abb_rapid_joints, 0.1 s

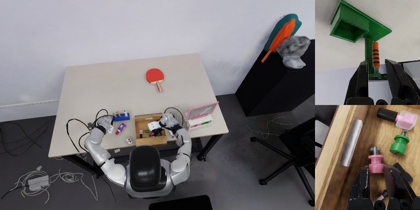R joints -60 -29 61 45 14 -4 77, 302 -28 19, -20 54 -82, 93 37 1, 19. L joints -91 57 -126 24 4 18 -59, 344 346 74, 20 62 -76, -95 31 1, 23. Camera -134 -40 1051, 54 -2 -84, -5 -100 -1
T_ROB_R: MoveAbsJ [-60.2,-29.3,60.8,44.9,13.9,-3.8,76.7], vmax, fine, tool0;
T_ROB_R: g_MoveTo 19.4;
T_ROB_L: MoveAbsJ [-91.0,57.3,-126.3,24.5,3.7,17.7,-59.1], vmax, fine, tool0;
T_ROB_L: g_MoveTo 23.1;

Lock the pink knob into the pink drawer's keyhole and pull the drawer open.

T_ROB_R: MoveAbsJ [-60.2,-29.4,60.9,44.5,13.9,-3.5,76.6], vmax, fine, tool0;
T_ROB_R: g_MoveTo 0.0;
T_ROB_L: g_MoveTo 24.2;
